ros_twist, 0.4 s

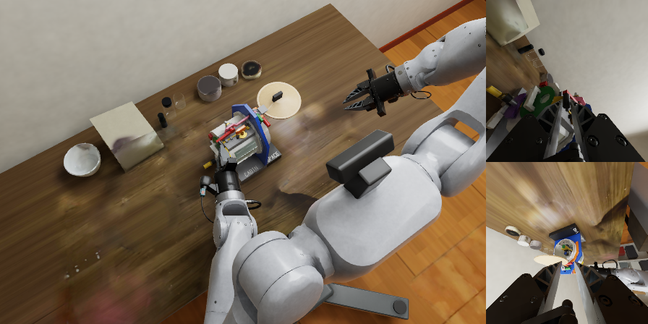R 283 -284 256, 37 66 -65, -87 49 0, 19. L 383 73 206, 90 -41 -16, 1 -35 94, 12. Camera -34 286 1134, 35 -23 -91, -56 -83 0

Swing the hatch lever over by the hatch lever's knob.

right_twist: {linear: {x: 0.000, y: 0.000, z: 0.000}, angular: {x: 0.00, y: 0.00, z: 0.00}}
right_gripper: {position: 0.019}
left_twist: {linear: {x: 0.000, y: -0.002, z: -0.003}, angular: {x: 0.05, y: 0.00, z: 0.00}}
left_gripper: {position: 0.008}
